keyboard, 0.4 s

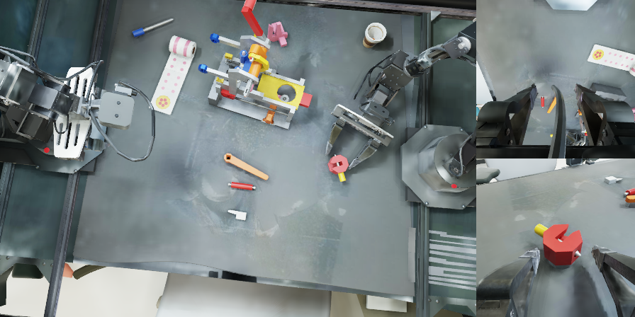R 255 892 169, -52 26 -82, -85 -2 53, 58. L -244 673 182, 23 97 -2, 8 0 100, 48. Camera 919, 1 98 19, 100 -1 0

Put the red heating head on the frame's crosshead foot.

R> a2 f1 s4
